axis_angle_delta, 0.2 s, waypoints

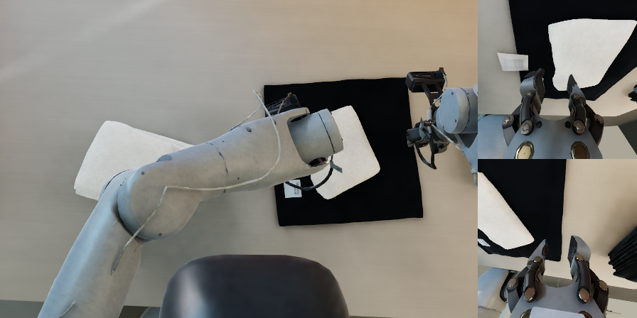R 454 -358 59, -1 9 -100, 12 -99 -9, 41. L 406 -130 53, 5 -12 -99, 42 -90 13, 41. Camera 189 7 1271, 17 1 -99, 5 -100 0

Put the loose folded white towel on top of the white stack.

right position: -0.1 -0.1 -0.5; rotation: -0.70 0.62 0.34 0.2; gripper: 4.0
left position: -0.1 -0.2 -0.8; rotation: 0.57 0.03 0.82 0.7; gripper: 4.0
